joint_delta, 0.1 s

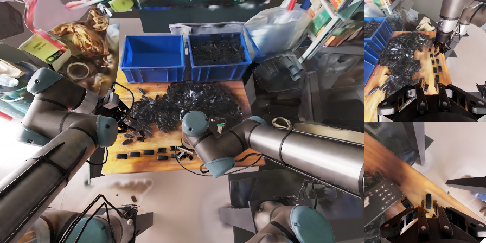R joints 120 -84 133 -138 -90 -7, 284 5 37, 0 0 -100, -61 80 0, 30. L joints 80 -101 132 -128 -122 -101, 370 236 172, -1 -53 -85, -100 1 0, 38. Camera 72 62 768, 46 -4 -89, -5 -100 2

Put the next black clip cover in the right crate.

R503525504471500498499 L500500500500500500499
